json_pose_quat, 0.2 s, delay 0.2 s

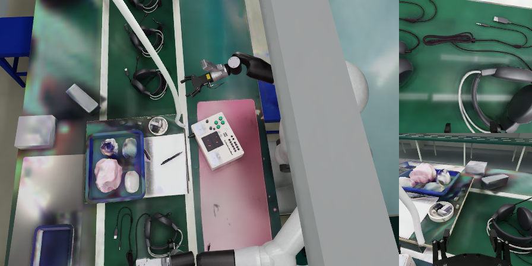R 464 -330 187, 93 27 -25, 28 -96 1, 69. L 562 406 95, 25 -10 -96, 10 -99 13, 69. Camera 435 356 1499, -2 -33 -94, -100 5 0
{"right": {"position": [0.464, -0.330, 0.187], "rotation": [0.082, -0.784, -0.113, -0.605], "gripper": 0.069}, "left": {"position": [0.562, 0.406, 0.095], "rotation": [0.057, 0.989, 0.057, 0.125], "gripper": 0.069}}

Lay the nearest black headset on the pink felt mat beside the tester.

{"left": {"position": [0.584, 0.403, 0.073], "rotation": [0.052, 0.972, 0.071, 0.217]}}
